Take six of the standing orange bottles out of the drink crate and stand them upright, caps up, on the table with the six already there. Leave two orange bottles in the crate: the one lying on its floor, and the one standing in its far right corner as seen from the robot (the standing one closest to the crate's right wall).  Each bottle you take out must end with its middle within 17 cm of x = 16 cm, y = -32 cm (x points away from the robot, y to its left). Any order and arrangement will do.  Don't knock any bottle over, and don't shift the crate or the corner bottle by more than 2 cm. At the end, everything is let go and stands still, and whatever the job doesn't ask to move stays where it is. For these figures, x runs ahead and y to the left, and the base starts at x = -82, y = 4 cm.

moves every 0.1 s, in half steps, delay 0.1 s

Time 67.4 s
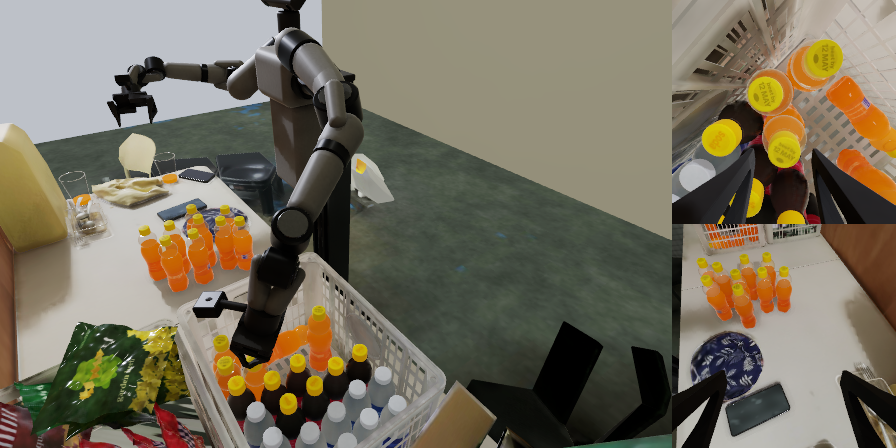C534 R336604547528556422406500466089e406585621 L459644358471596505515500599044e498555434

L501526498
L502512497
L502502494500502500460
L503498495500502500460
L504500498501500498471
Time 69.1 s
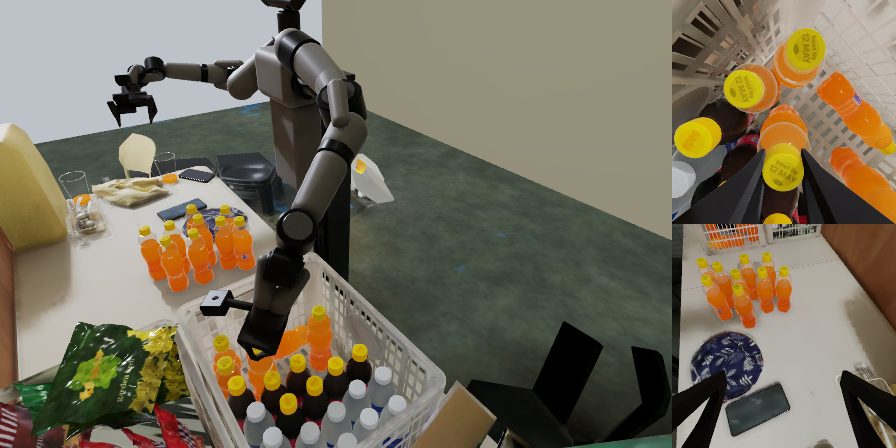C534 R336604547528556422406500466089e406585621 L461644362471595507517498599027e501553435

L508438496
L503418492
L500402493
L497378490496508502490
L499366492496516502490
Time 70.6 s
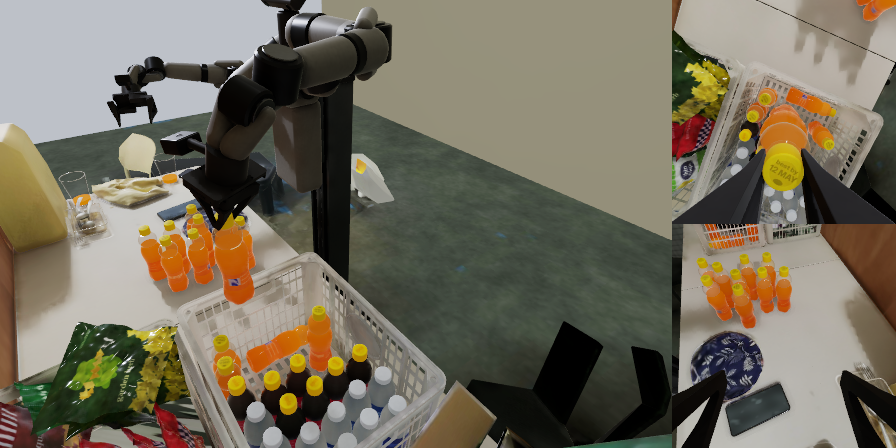C534 R336604547528556422406500466089e407585621 L452580376475595517554499584027e513528445

L508492496
L506496495
L505496496
L504494498
L504494498
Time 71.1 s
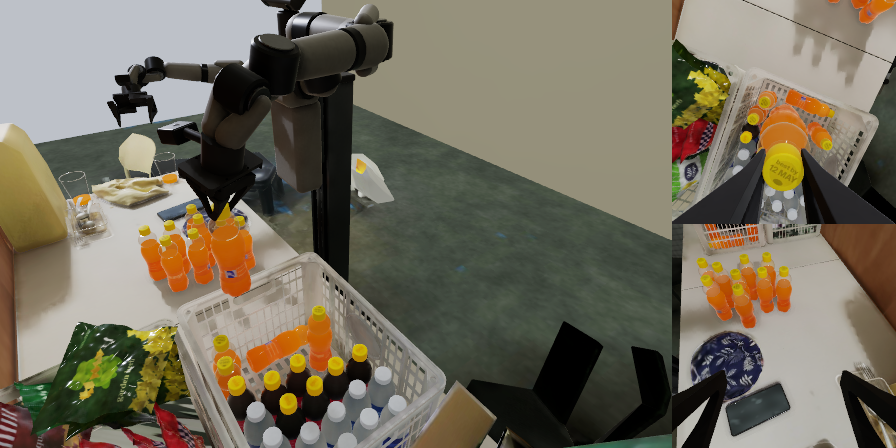C534 R336604547528556422406500466089e407585621 L452579376475595518554498584027e512527445

L503492495
L503492495
L502492497
L502492497
L503492495
L503492495
L487496501499502502490e497500498
L449504518500506503490e484504491
L395516541502514504490e465510483
L334526579504526505490e444516475
L298530616505532506490e425520471
L282530652504536505490e410518475
L284524688503540507490e399516483
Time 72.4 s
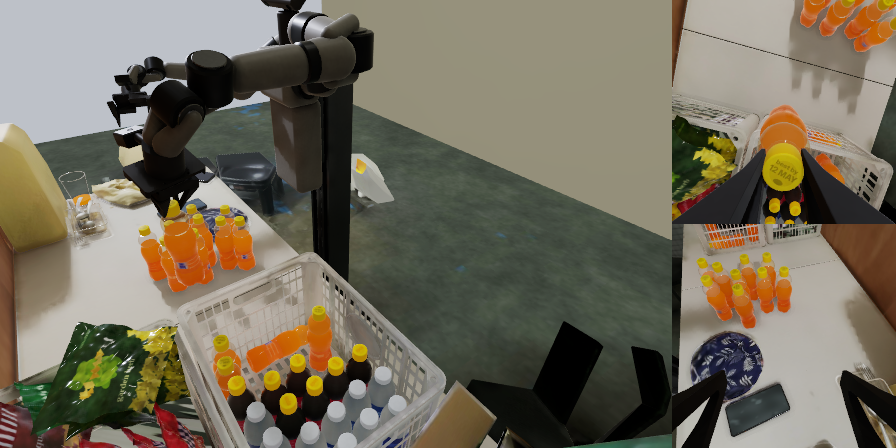C534 R336604547528556422406500466089e406585621 L421587393477594525565496576027e501531441

L294516722501544506490e388512492
L323510747500544503490e383510503
L357508759496544502490e384504516
L395506756493544503490e389502525
L431506740492542501490e398498533
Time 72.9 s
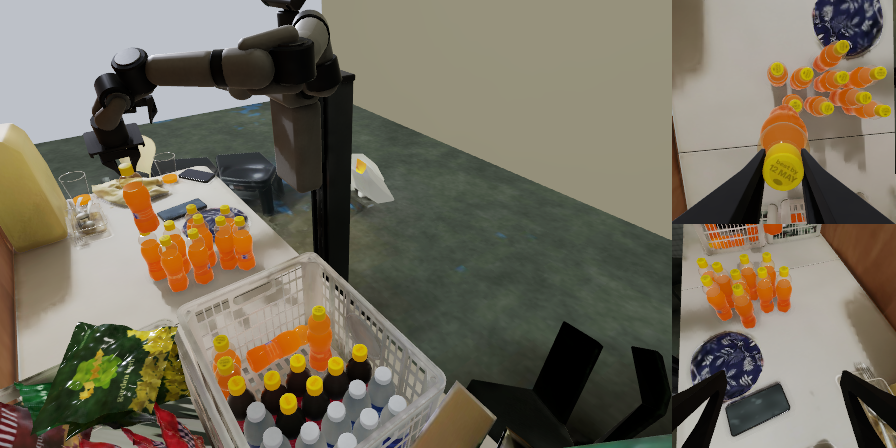C534 R336604547528556422406500466089e407585621 L378594450486593532587497548027e475534440

L462506713492536501490e410496537
L483502674492530501490e427494537
L498500625492522501490e449494530
L500498573493512503490e469494520
L499496526496504502490e489494509
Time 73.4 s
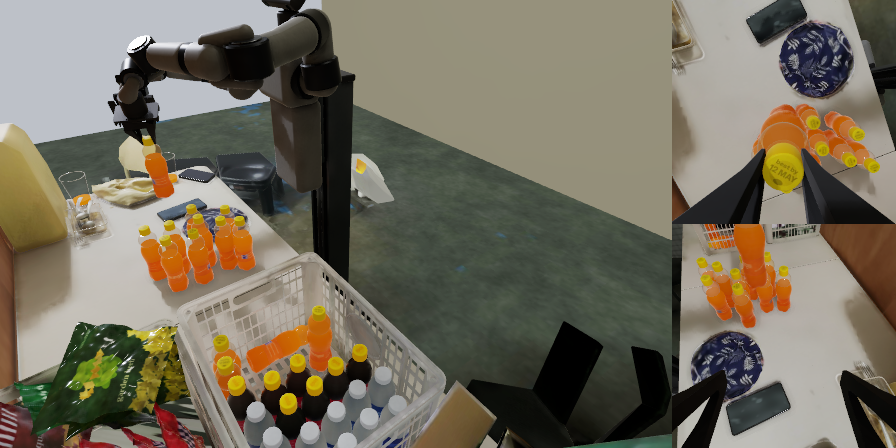C534 R336604548528556422406500467089e407585621 L372597495495595530597498523027e456535447

L497494501
L496494495
L496494495
L496494495
L496494495
L498494496
L498496496
L498496496
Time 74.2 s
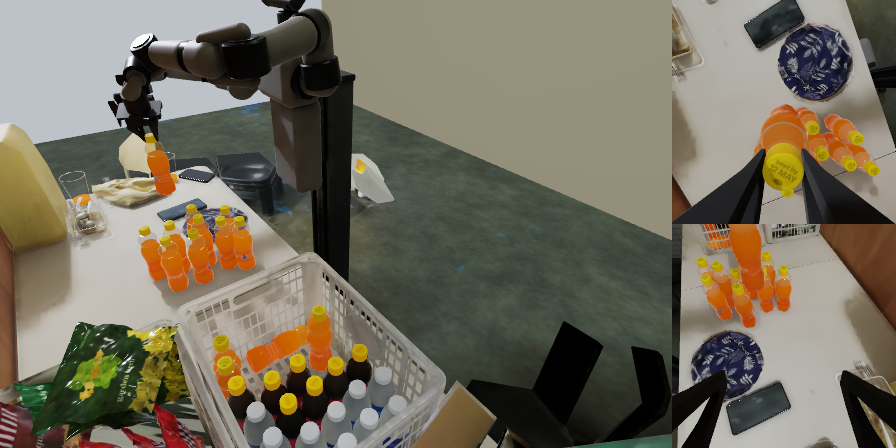C534 R336604548528556422406500467089e407585621 L372597497494595529598499522027e454535449

L497498498
L498498496
L498498496
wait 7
L498526510
L495554518
L496574517
L501582520
L498578510
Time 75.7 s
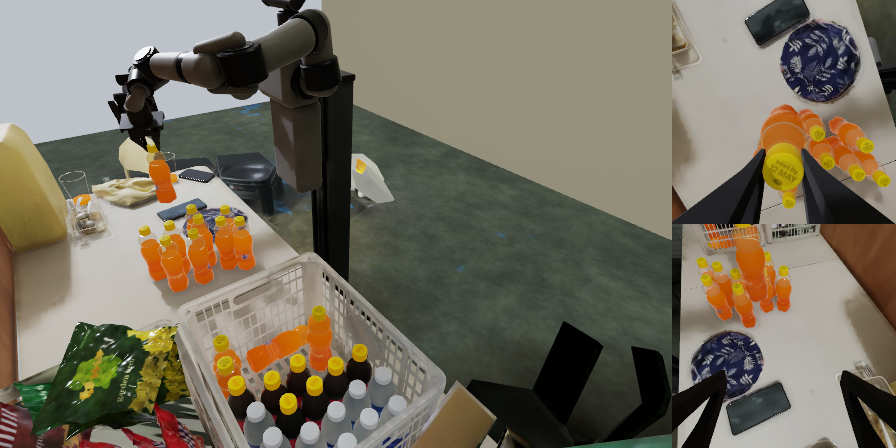C534 R336604548528556422406500467089e407585621 L371607498494596529597499523027e452539449

L496576509
L499576509
L500576510
L502576508
L502576508
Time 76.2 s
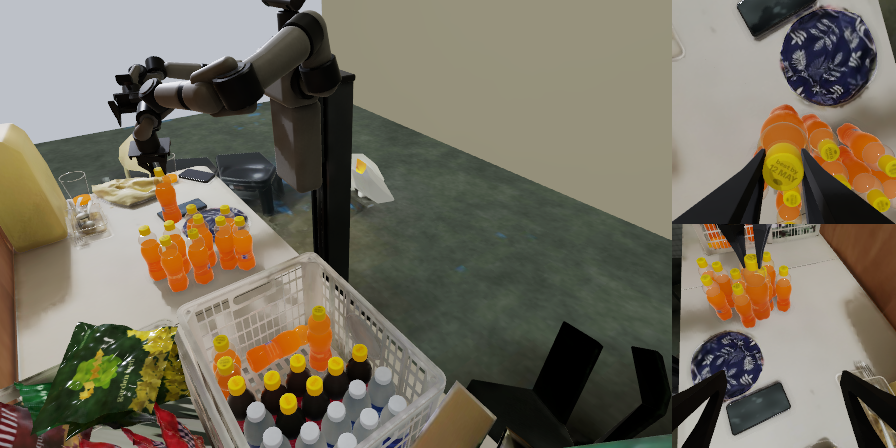C534 R336604548528556422406500467089e407585621 L370625499494596528597499524027e448549449

L500576510
L502576511
L502576511
L502576511
L502562511
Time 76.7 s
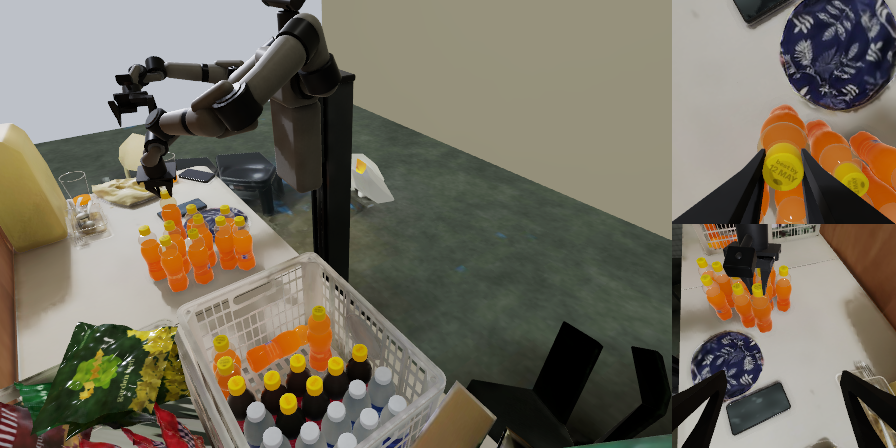C534 R336604548528556422406500467089e407585621 L370643498494596528597499524027e446559450

L503548514
L501528513
L498512510
L502508508502502501519
L503508507502502501519
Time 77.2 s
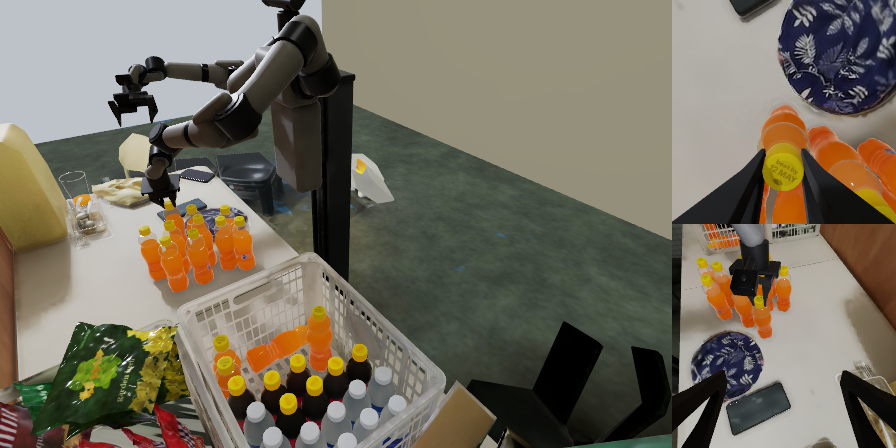C534 R336604548528556422406500467089e407585621 L370651499494596528597499524027e445565451

L503508507502502501518
L504508505
L502506504
L502506504
L504506505
L504484505
L504462505
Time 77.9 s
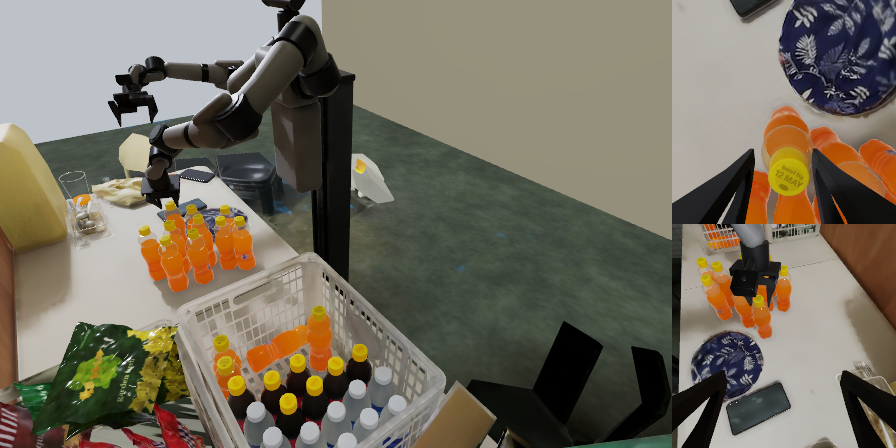C534 R336604548528556422406500467089e407585621 L370651499493596528597500523044e445564451

L506442502
L509436487
L522436469
L528434456
L534424441
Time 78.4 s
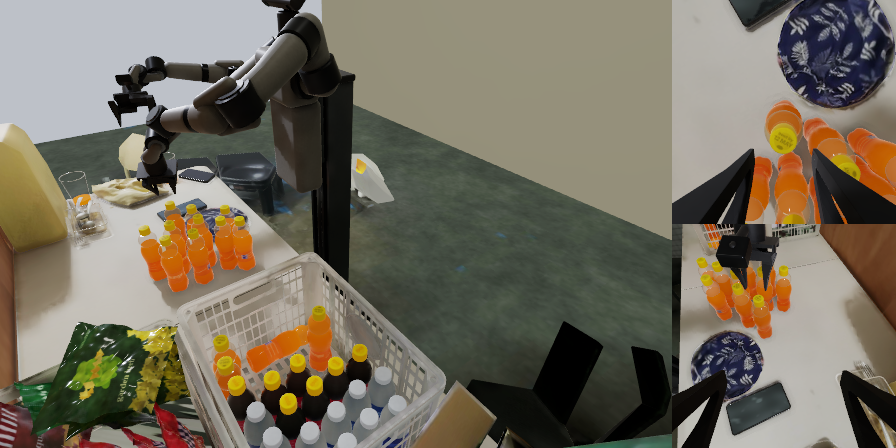C534 R336604548528556422406500467089e407585621 L372637496493595529597500522044e450555448

L538418434
L540414433
L540416433
L525450461
L512484489
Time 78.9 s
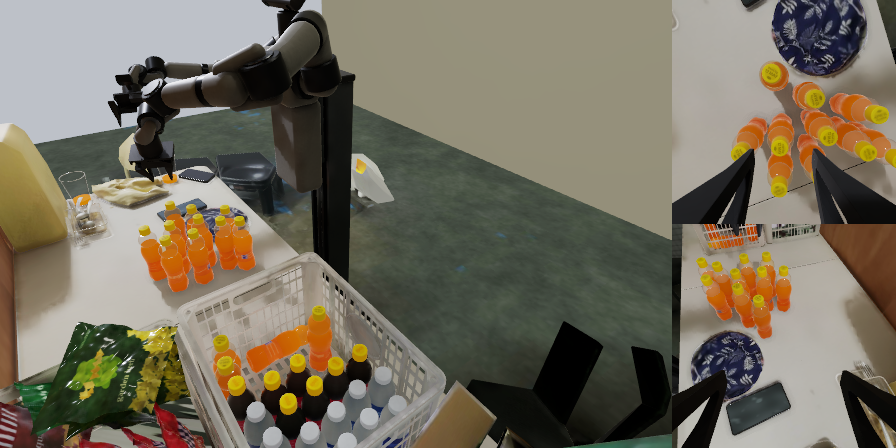C534 R336604548528556422406500467089e407585621 L380617479493596528597501524044e464541442

L506506512
L507506515
L507506515
L506506512
L506506512
L508506513
L508506513
L506506512
L506506512
L506506512
L506506512
L508506510
L508506510
L505504506
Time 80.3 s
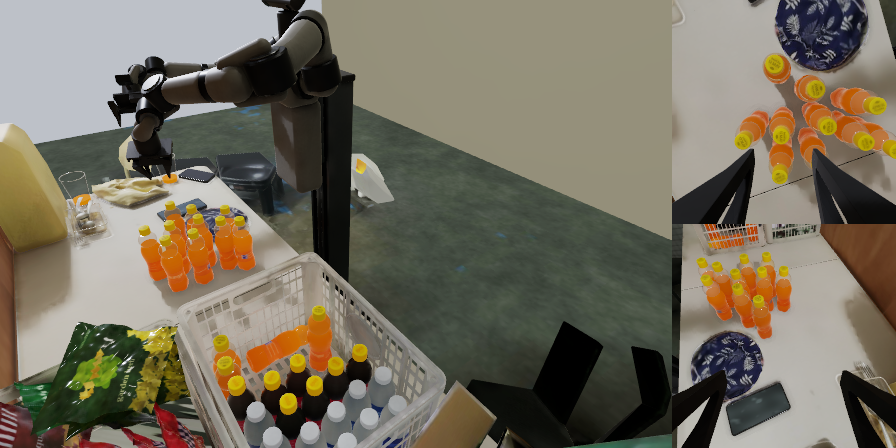C534 R336604548528556422406500467089e407585621 L380615478492596528597501524044e466539441

L504504505
L504504505
L504504505
L505504503
L505504503
L505504503
L505504503
L504504505
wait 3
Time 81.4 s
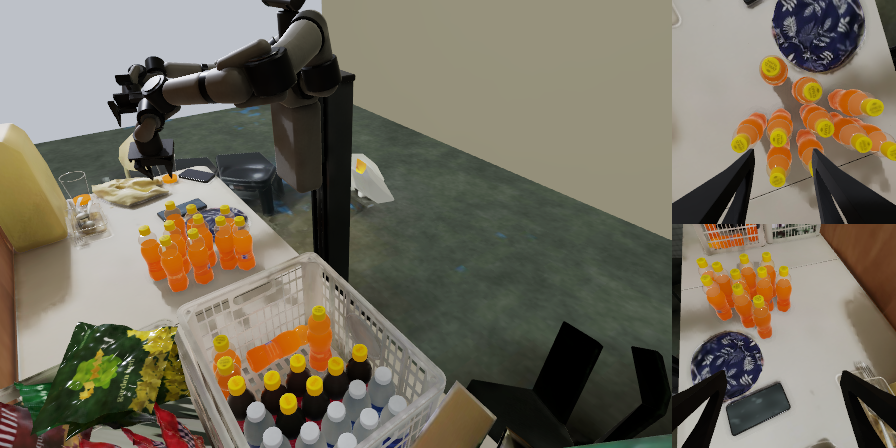C534 R336604548528556422406500467089e407585621 L381616479493596529597500523044e467540441

L502502487501494498500e504498498
L509506448502476497500e521496495
L522512391501452496500e544492489
L545520324497426493500e569488485
L578524286495410489500e588486486
L617524265495398487500e602482490
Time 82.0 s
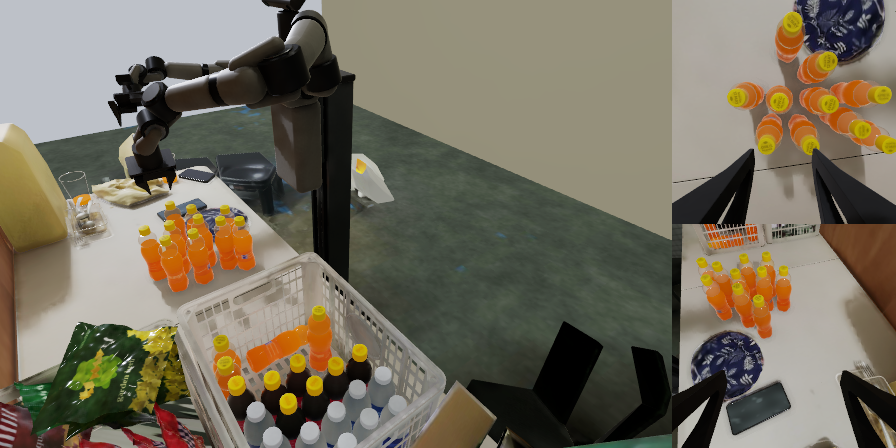C534 R336604548527556422406500467089e407585621 L387618459487595528584496555044e476538440

L660518258493390485500e612478500
L705510267491386482500e617472510
L742502295490388479500e615470524
L758492336492394477500e606470532
L760482378494402477500e597472538
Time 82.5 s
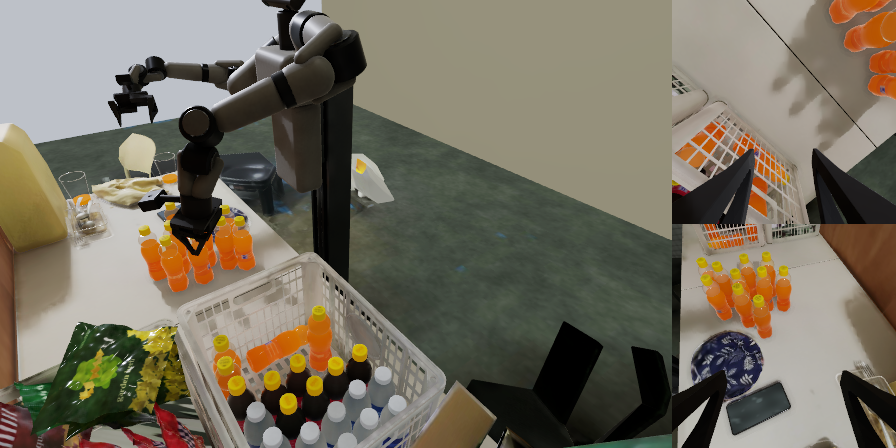C534 R336604548528556422406500467089e407585621 L432621406484598508504493600044e501532442

L741476419496414478500e584474541
L707476454498430482500e565478540
L656476475499448484500e548482533
L596484491500468490500e527490521
L536490494498486496500e511496508
